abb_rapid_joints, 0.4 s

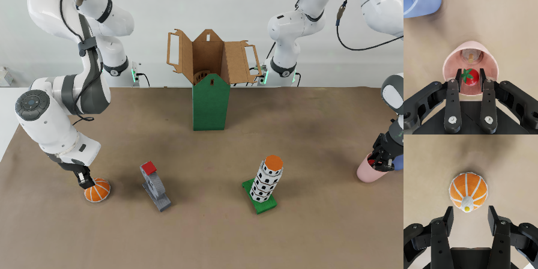R joints -7 23 11 -94 -4 116 -111, 663 -359 116, -1 1 -100, 89 46 -1, 51. L joints 13 18 -2 -106 1 123 -59, 603 575 83, -1 -1 -100, 96 -29 -1, 33. Camera 1045 -31 878, -58 3 -81, 2 100 2
T_ROB_R: MoveAbsJ [-6.8,23.3,11.2,-93.7,-3.7,116.0,-111.1], vmax, fine, tool0;
T_ROB_R: g_MoveTo 50.5;
T_ROB_L: MoveAbsJ [13.2,17.6,-1.9,-105.8,0.5,122.8,-58.5], vmax, fine, tool0;
T_ROB_L: g_MoveTo 33.2;

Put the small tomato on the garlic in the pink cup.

T_ROB_R: g_MoveTo 49.8;
T_ROB_L: MoveAbsJ [13.2,17.7,-1.9,-106.7,0.6,124.2,-58.5], vmax, fine, tool0;
T_ROB_L: g_MoveTo 0.3;
